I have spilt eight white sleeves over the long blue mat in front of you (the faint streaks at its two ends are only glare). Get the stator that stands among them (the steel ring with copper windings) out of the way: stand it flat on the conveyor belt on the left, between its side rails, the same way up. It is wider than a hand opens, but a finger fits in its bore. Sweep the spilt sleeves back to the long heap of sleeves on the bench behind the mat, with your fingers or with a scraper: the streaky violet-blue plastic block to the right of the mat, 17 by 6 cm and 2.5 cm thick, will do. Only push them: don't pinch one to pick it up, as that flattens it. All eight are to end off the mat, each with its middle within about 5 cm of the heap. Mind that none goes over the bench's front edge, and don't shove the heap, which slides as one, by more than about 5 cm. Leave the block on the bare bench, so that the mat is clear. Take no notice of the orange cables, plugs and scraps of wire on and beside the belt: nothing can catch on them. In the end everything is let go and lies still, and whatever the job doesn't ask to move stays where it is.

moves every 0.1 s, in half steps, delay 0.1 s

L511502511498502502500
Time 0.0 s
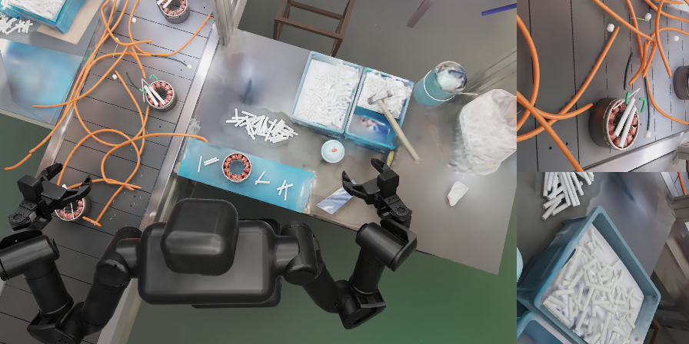C582 R577761295466558574591501541095e570765187 L359762288527559576594502465095e370753173

L523506521494502503500
L554510542489506505492
L572514558487508510492
L594516577484514514485
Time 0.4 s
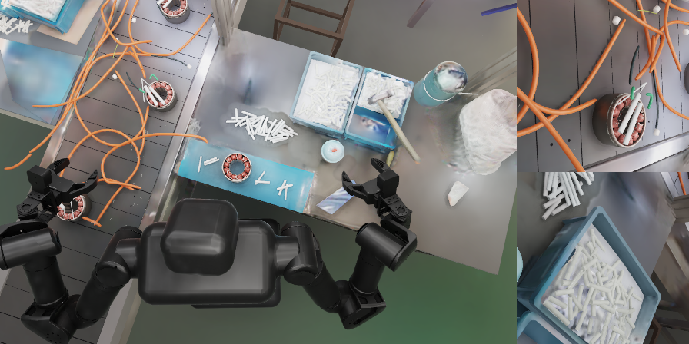C582 R577761295466558574591501541095e570765187 L365765294526564572593502464092e363752180

L606518588480514515488e392474685
L611514595480516515484e392400673
L613522597476514515489e401326663
L633532594468514518486e420268683
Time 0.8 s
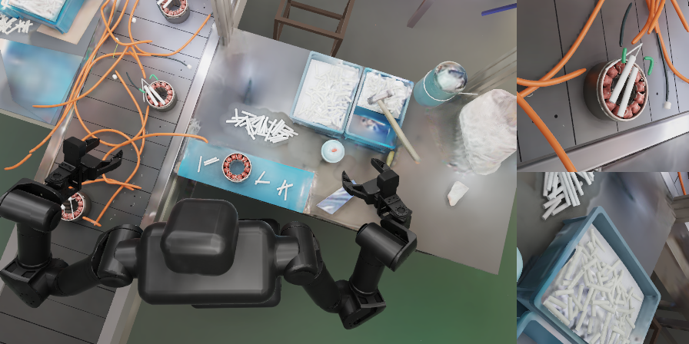C582 R577761295466558574591501541095e570765187 L383767309526573563589506456075e347744208

L639546584462512521490e467238708
L644558555461512523489e527258714
L637558531463512525493e582302704
L632550506468512522493e610360676
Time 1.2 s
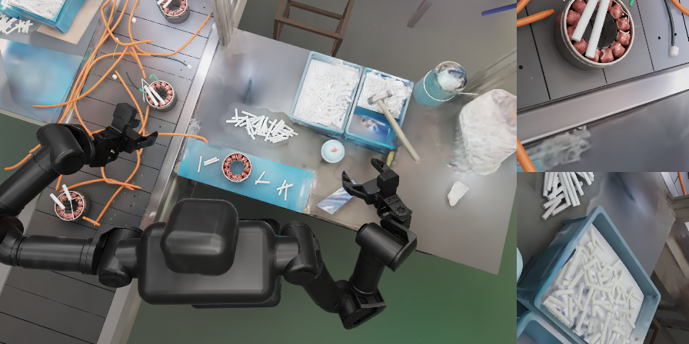C582 R577761295466558574591501541095e570765187 L415774324521589541583506445061e346701246

L630544488472512520495
L629536468474514517500
L630534456476514517500
L624532446478512515500
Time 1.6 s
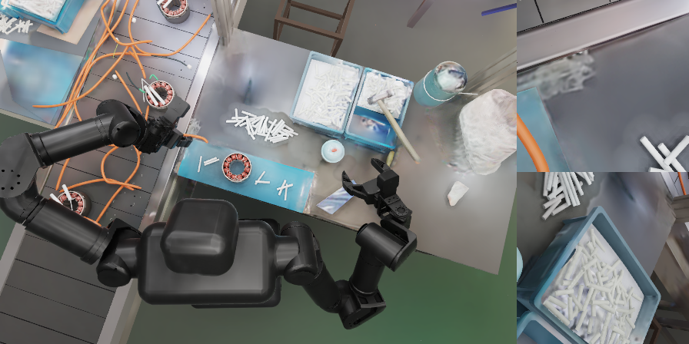C582 R577761295466558574591501541095e570765187 L438781319513596523578504438057e368683272

L624532442478512515500
L616530445479512513500
L611528450481512512500
L584532461485508510500
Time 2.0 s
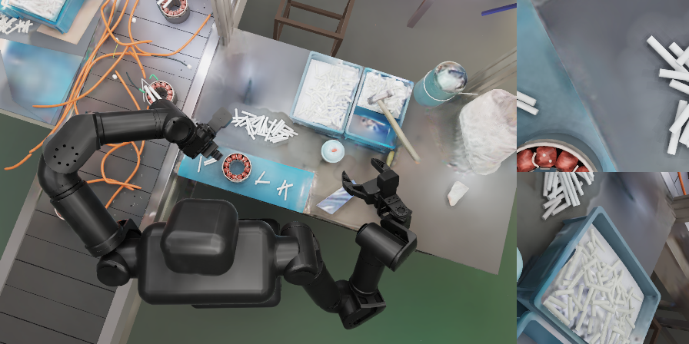C582 R577761295466558574591501541095e570765187 L465788306503600505572501431056e396681287

L563540472491506507500e563554537
L531540486495502505500e520562532
L518538486
L507520495
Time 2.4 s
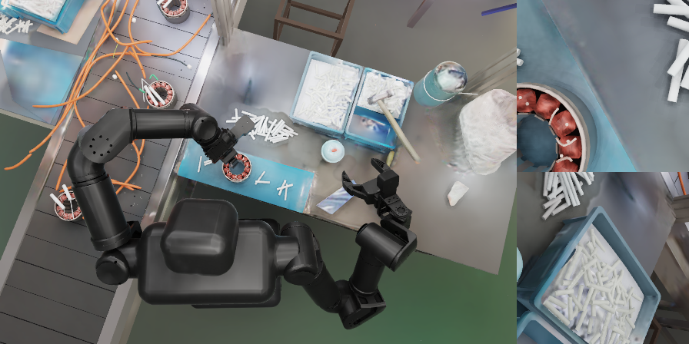C582 R577761295466558574591501541095e570765187 L473794303500600501570501429056e407688292

L502508498e497514504
L500502502e494510503
hold
hold
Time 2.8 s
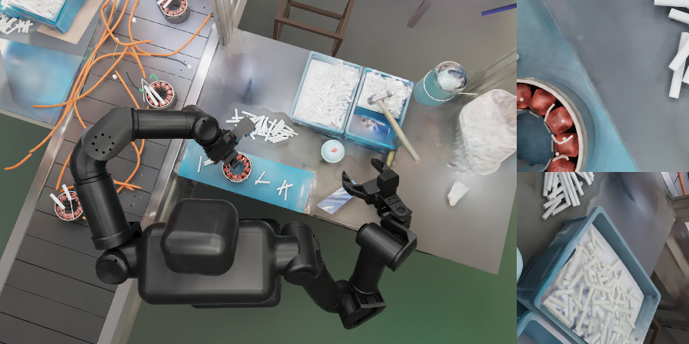C582 R577761295466558574591501541095e570765187 L474796302500600500571500429056e407691293

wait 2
L502516500
L504532500
L502542498e492552515
L500544498e486560516
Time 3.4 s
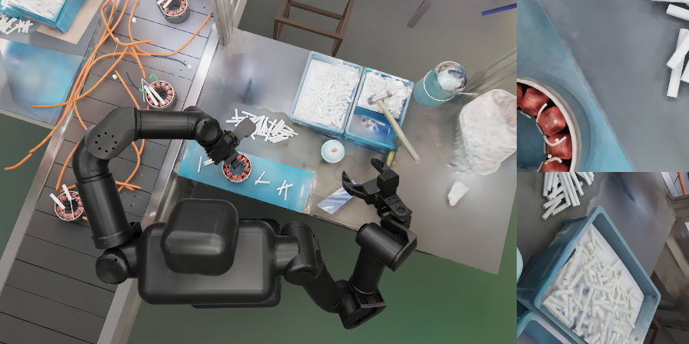C582 R577761295466558574591501541095e570765187 L474801303499600502570502429056e407695295

L503544494
L503540496
L502536498
L500534498e489550507
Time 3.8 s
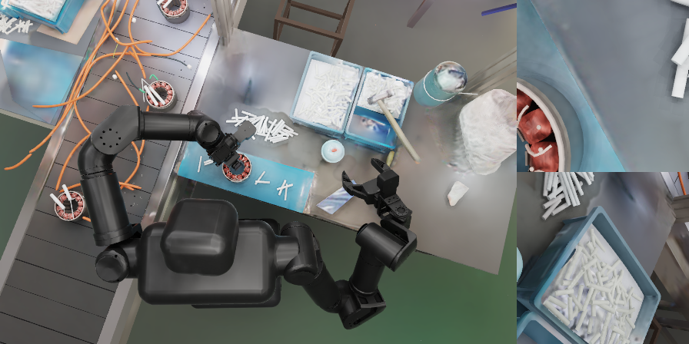C582 R577761295466558574591501541095e570765187 L474809303500600501570501429056e406703297

L500522498498500500460e487540506
L501510496498500498460
L502500500500500498460
L498500500500500500471
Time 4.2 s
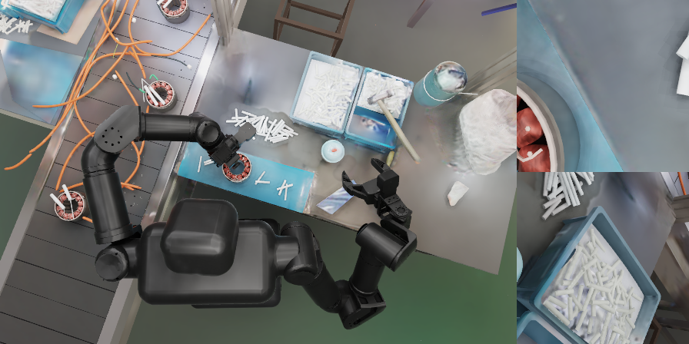C582 R577761295466558574591501541095e570765187 L474811302500600500570500429029e405708297

L498500500500500500472
L498500500500500500472
L498500500500500500472
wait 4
L498480500
L498462500
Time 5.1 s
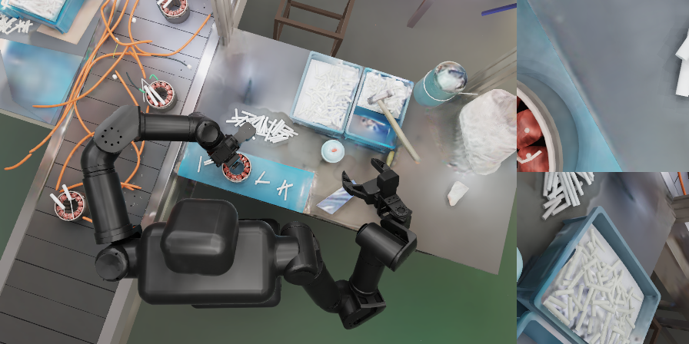C582 R577761295466558574591501541095e570765187 L474811302500600500570500429029e405707297

L487440506500498498490
L475426511502496498490e454470488
L440442522502492498490e429480481
L420466524500490496490
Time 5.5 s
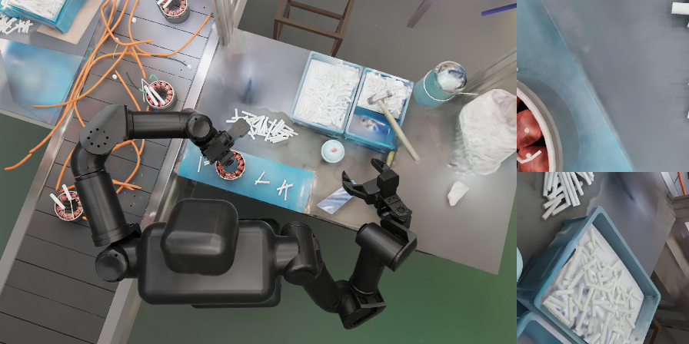C582 R577761295466558574591501541095e570765187 L466801304499600500572500431029e396703294

L397484527500490498490
L387490528502488498490
L381492529502488498490
L383492531500488498490
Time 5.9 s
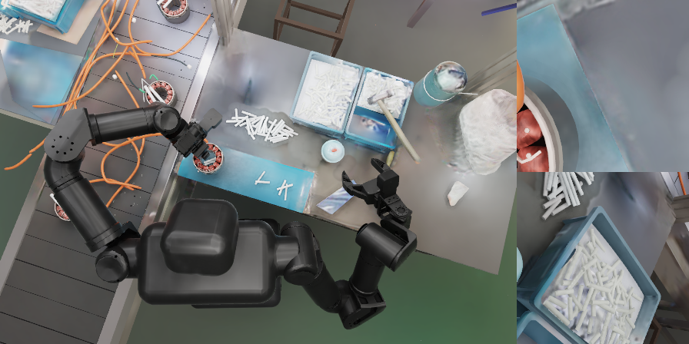C582 R577761295466558574591501541095e570765187 L445800309499600500577501436029e380702288

L383492531500486498490
L383490535502484498490
L381490535502486498490
L383490535500486498490
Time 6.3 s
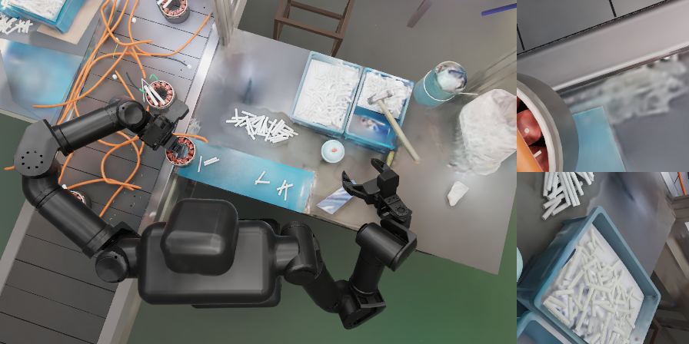C582 R577761295466558574591501541095e570765187 L420800314499600500582501443029e364704278

L384490537502486498490e460498457
L386490538504486498490e465496460
L386488536502486498490
L388488536502486498490
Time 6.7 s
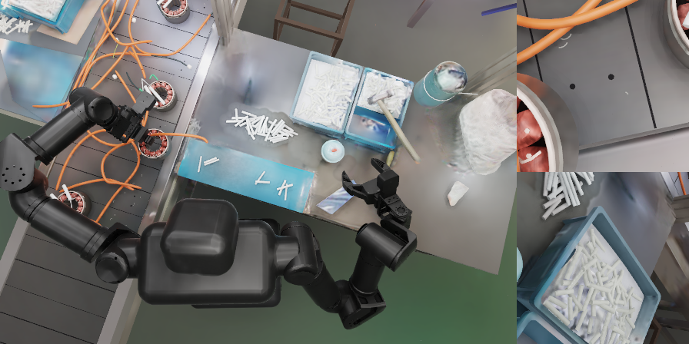C582 R577761295466558574591501541095e570765187 L391800321499600499587501451029e355706269

L409492533502488498490
L427496525502490498490
L460518517501494496490e497492494
L480536515e502494502
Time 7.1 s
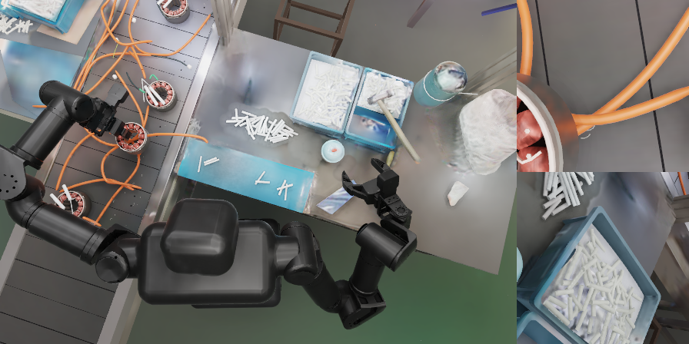C582 R577761295466558574591501541095e570765187 L375801325499600499590500456029e352708266

L495542509
L503542506
L508536503
L507526505
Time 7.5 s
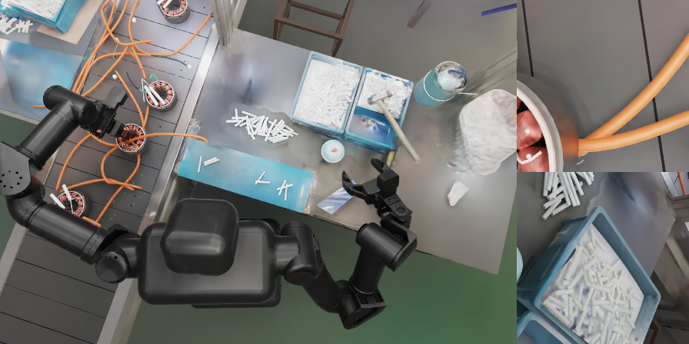C582 R577761295466558574591501541095e570765187 L373811325500600499590500457029e352709266

L505510509
L507498509
L509494509
L509494509
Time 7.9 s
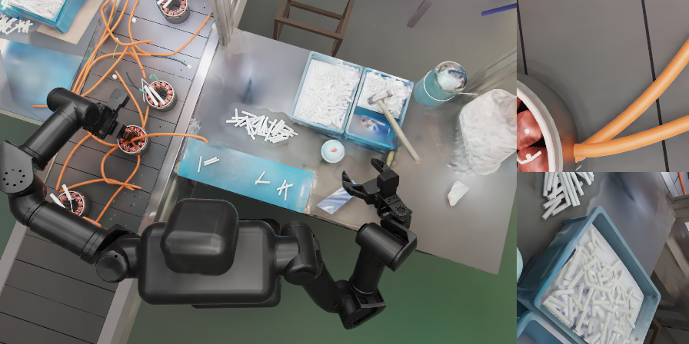C582 R577761295466558574591501541095e570765187 L373813325499600499590500457029e353710267

L509494509
L509494509
L507494505
L502496504
L500496504
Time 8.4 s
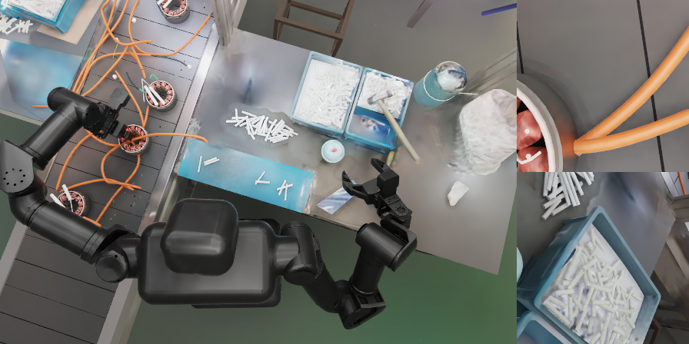C582 R577761295466558574591501541095e570765187 L374813326500600499590500457029e353710267

L500498502
L500498502
L500502502
L500504500
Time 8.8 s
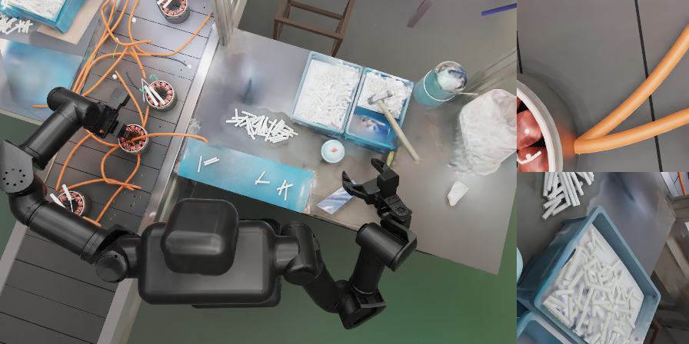C582 R577761295466558574591501541095e570765187 L374813326500600500590500457029e353710267

L500504500500500500527
L500504498500500500527
L500504496498500500524
L497508490498500502511
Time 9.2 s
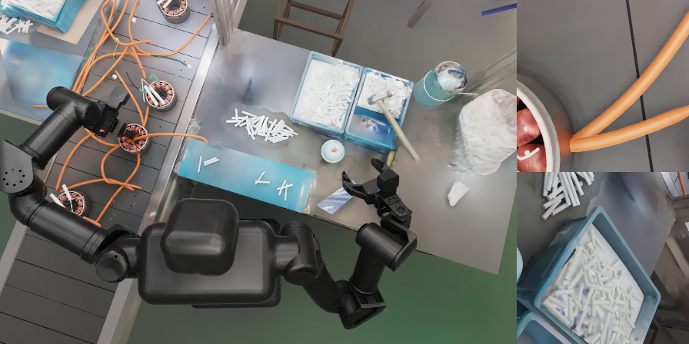C582 R577761295466558574591501541095e570765187 L374812327501600501590500457052e353710267

L495510491
L497508492
L497506494
L498504496
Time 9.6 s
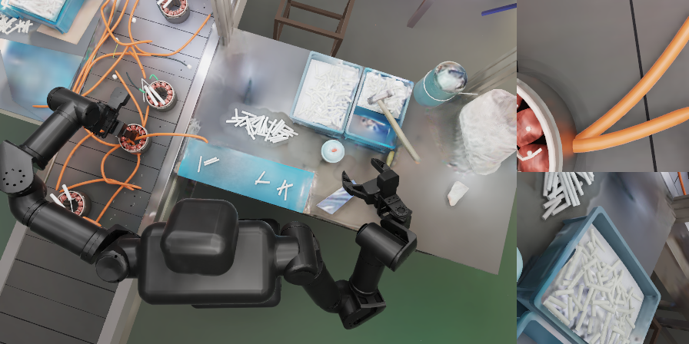C582 R577761295466558574591501541095e570765187 L374813327500600501590500457055e353710267

L500486498
L500468500
L500430502
L500402504
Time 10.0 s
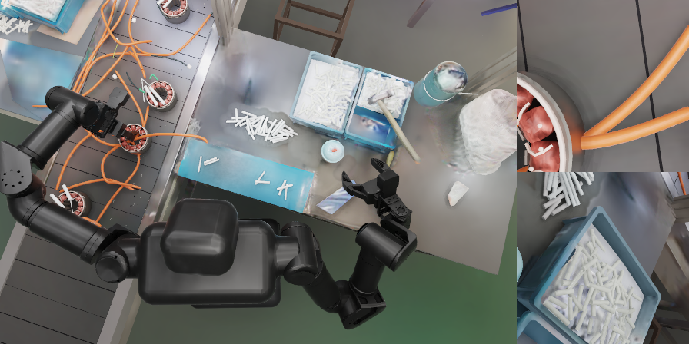C582 R577761295466558574591501541095e570765187 L374809326500600499590500457055e352708265

L495384495511498495500e478450450
L490380481521498491500e457460413
L474396449539496487500
L471412427554496479500
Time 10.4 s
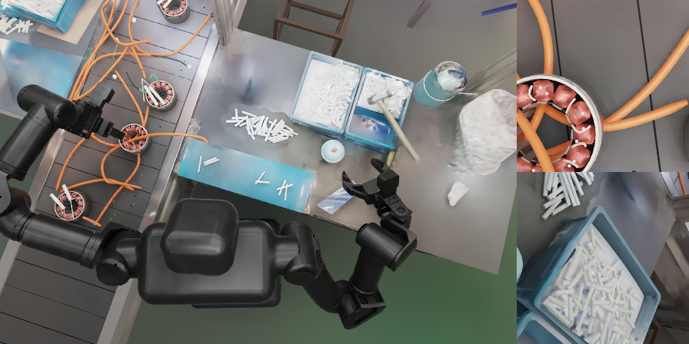C582 R577761295466558574591501541095e570765187 L370785321505599514591502459055e346709246

L473434409561496474500
L475442414566498476500
L478450420560496478500
L471452415556496481500e609590261
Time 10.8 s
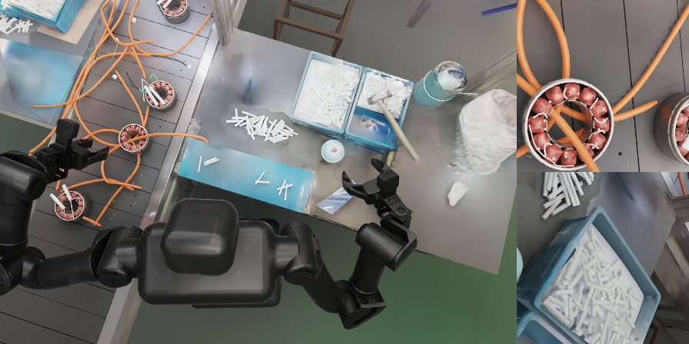C582 R577761295466558574591501541095e570765187 L365775306521584550592500461055e344734206

L472466423543496487500e608542299
L474486437524494495500
L493494477510498497500
L497500492
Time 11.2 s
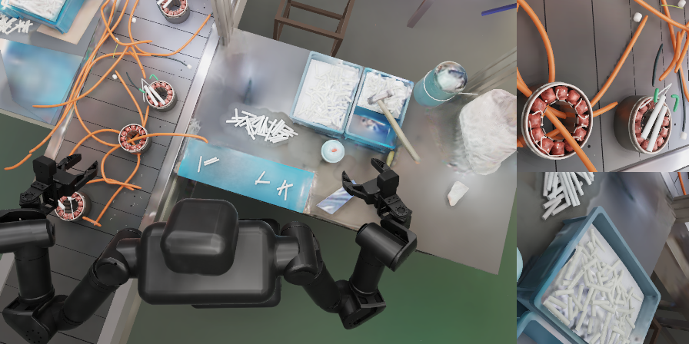C582 R577761295466558574591501541095e570765187 L361770295525570567593502464055e358744179

hold
hold
hold
R501514492500484496500
R502528486501468492500
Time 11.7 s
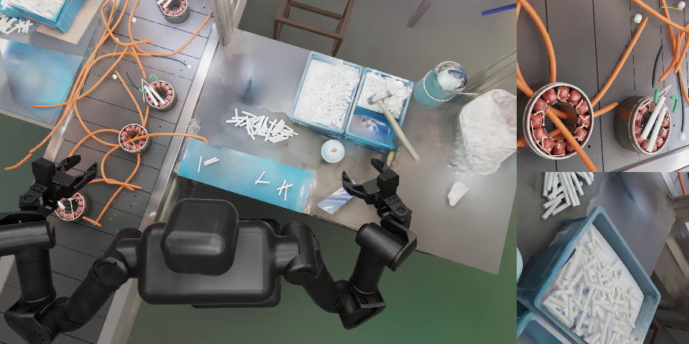C582 R577761295465558574590500543095e570765187 L361770294525570567593502464055e359744177

R509550473499452490500
R510562467497440488500
R514568464496438486495
R512566466498436484495
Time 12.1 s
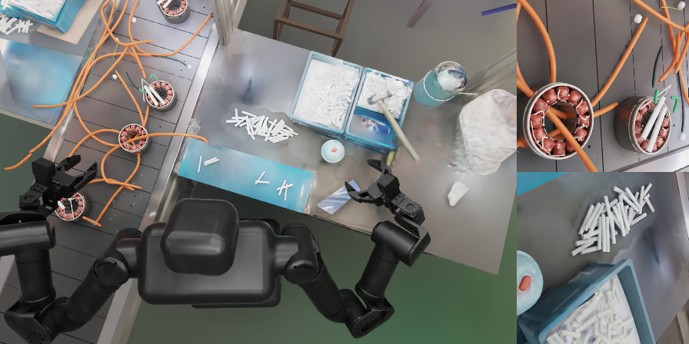C582 R578772289443562554563491577094e574757184 L361770294525570567593502464055e359744177

R512564466498436484494e558454525
R514564468498436486500e564446532
R513566462496436486500
R514566464496438486500
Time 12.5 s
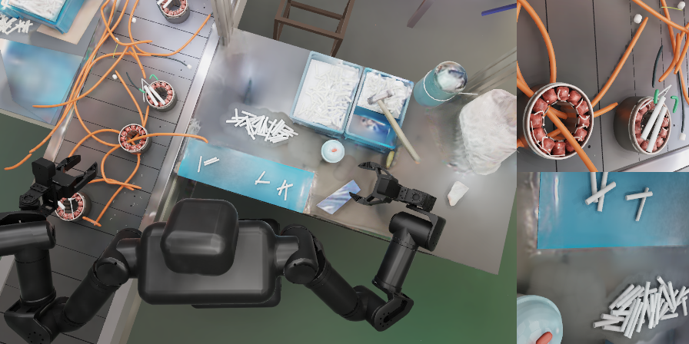C582 R580784281432570523519486597088e585750191 L361770294525570567593502464055e359744177

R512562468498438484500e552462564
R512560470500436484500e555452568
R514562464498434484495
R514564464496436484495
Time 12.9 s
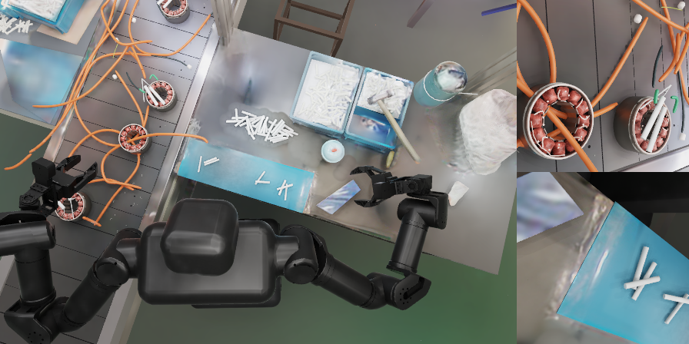C582 R582794276436577497477485596088e594744202 L361770294525570567593502464055e359744177

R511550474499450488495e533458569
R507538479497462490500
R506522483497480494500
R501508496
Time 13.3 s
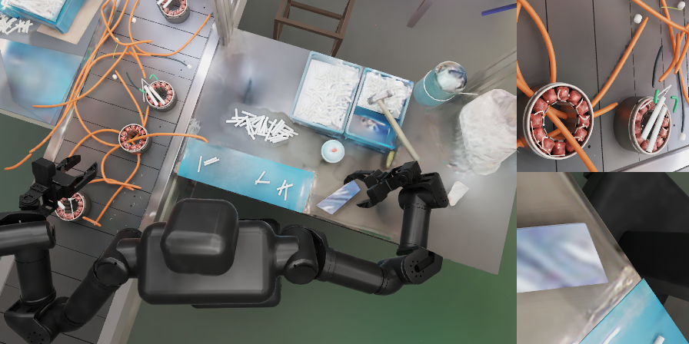C582 R584803271447581476446489583083e599737214 L361770294525570567593502464055e359744177

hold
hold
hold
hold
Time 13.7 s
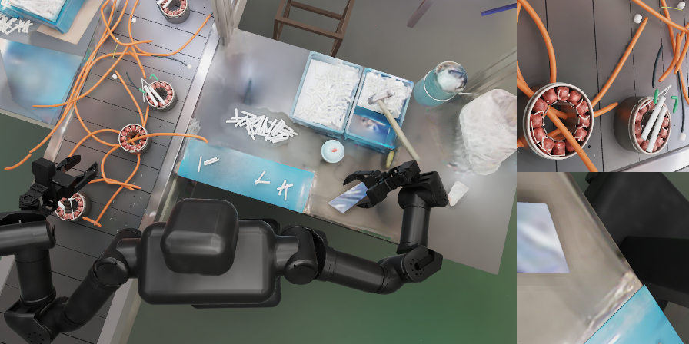C582 R584803271448582476445489583083e599737215 L361770294525570567593502464055e359744177

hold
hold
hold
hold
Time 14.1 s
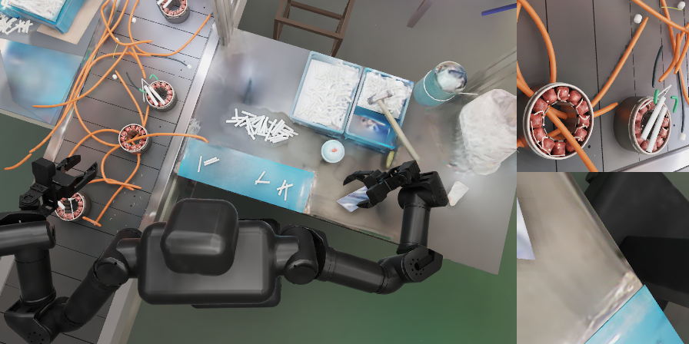C582 R584803271448582476445489583083e599737215 L361770294525570567593502464055e359744177

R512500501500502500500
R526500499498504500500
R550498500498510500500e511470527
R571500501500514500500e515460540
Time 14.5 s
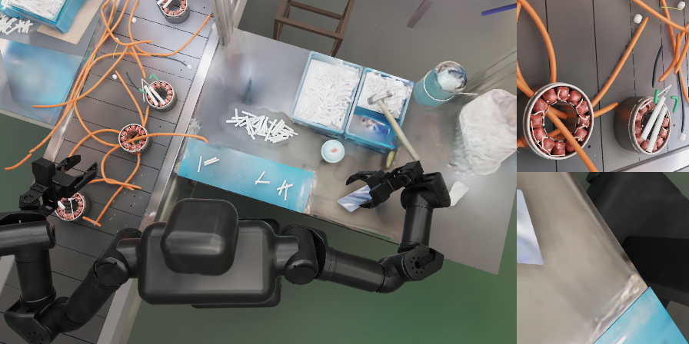C582 R589803271446581478447488584083e600735218 L361770294525570567593502464055e359744177

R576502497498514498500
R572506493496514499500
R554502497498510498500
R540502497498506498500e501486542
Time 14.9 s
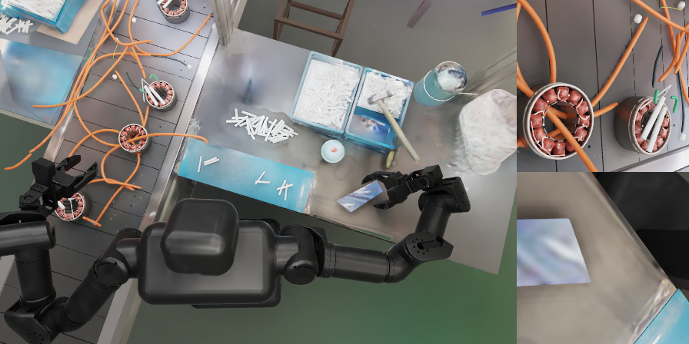C582 R602803271445581482455489589083e602730226 L361770294525570567593502464055e359744177

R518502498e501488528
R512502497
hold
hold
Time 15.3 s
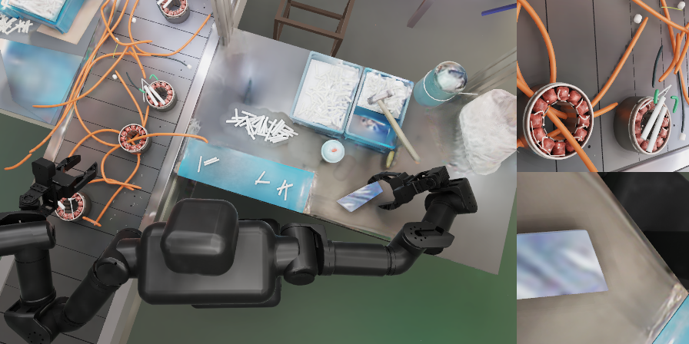C582 R605803271445581482455489589083e602729230 L361770294525570567593502464055e359744177

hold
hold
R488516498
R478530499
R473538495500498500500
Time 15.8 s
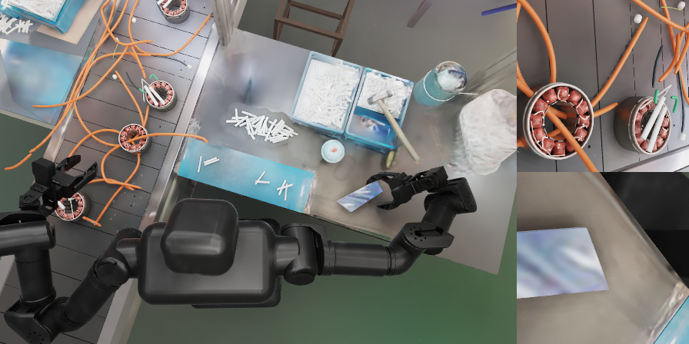C582 R603806271445581482456490589083e602730230 L361770294525570567593502464055e359744177

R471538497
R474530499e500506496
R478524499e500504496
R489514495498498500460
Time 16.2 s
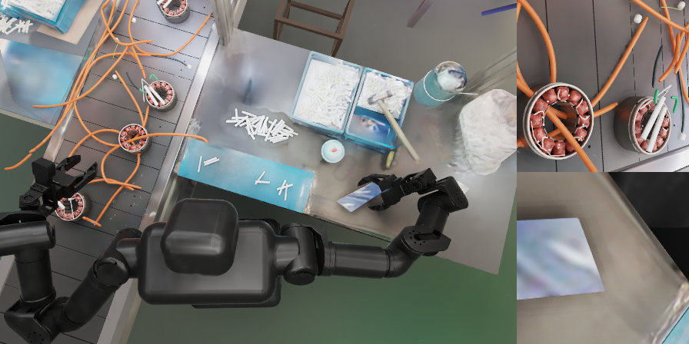C582 R598813270445582482455490589083e601732228 L361770294525570567593502464055e359744177

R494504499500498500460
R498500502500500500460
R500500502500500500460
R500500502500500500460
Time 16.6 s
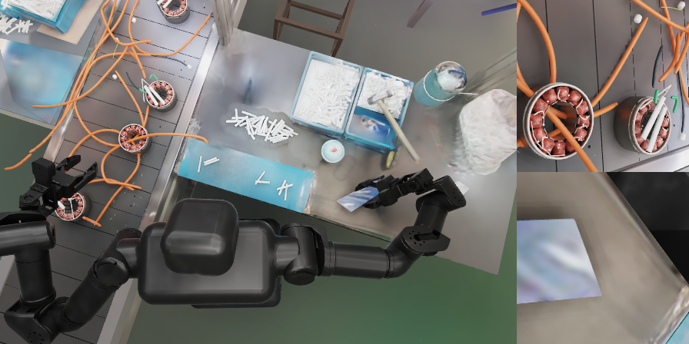C582 R597814270445581481455490589055e601732228 L361770294525570567593502464055e359744177

R500498502500500500460
R500498500500500500460
hold
hold
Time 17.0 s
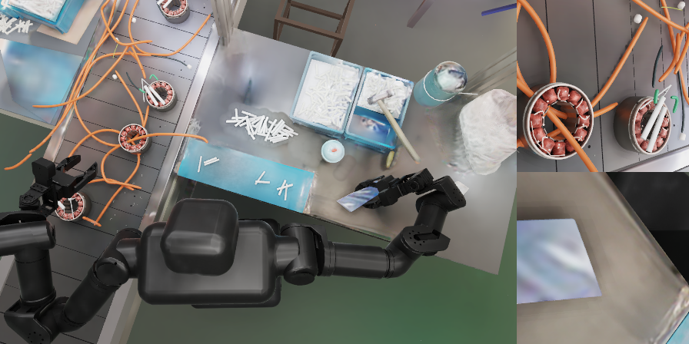C582 R597814270445581481455490589055e601732228 L361770294525570567593502464055e359744177

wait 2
R500480502
R498460502
R478446505500502500490
R458442505498506500490
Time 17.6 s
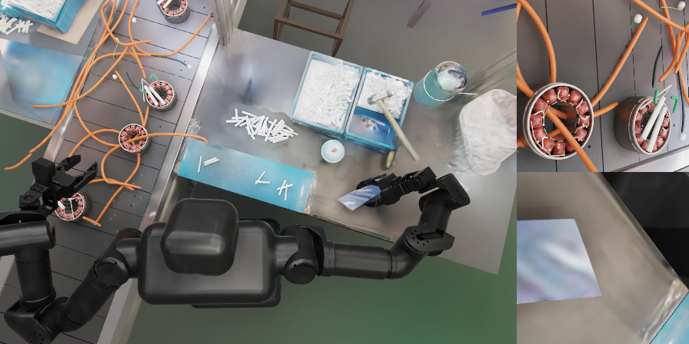C582 R597809271445581481455490589055e602728225 L361770294525570567593502464055e359744177

R420454522500514500490
R392472536500518500490
R367486535500520502490e489492441
R357490536498522500490e491490459
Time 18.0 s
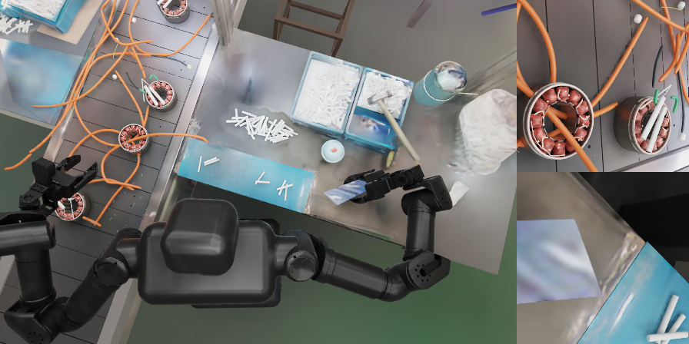C582 R577802277443581488469492595055e600729209 L361770294525570567593502464055e359744177

R353494532496520500490
R353492534498520500490
R353494532496520500490
R353494530496522500490
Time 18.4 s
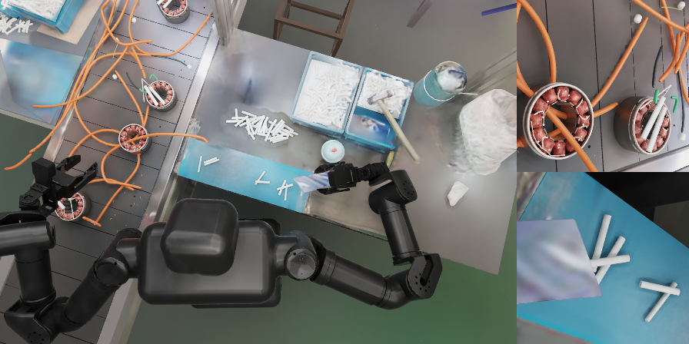C582 R548801285442581497487495599055e600728208 L361770294525570567593502464055e359744177

R350496523496522502490
R349496517496522502490
R348496507496520500490
R349498499496520499490
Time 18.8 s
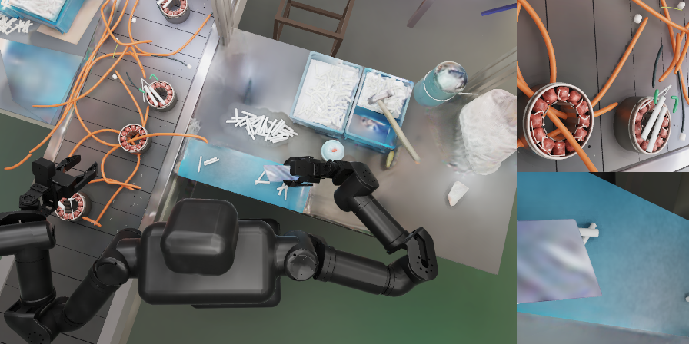C582 R522801291441581505504497600055e601725220 L361770294525570567593502464055e359744177

R351500488496520499490
R357502483496520499490
R356506478496524497490e412426716
R349506470494526499490e378460707
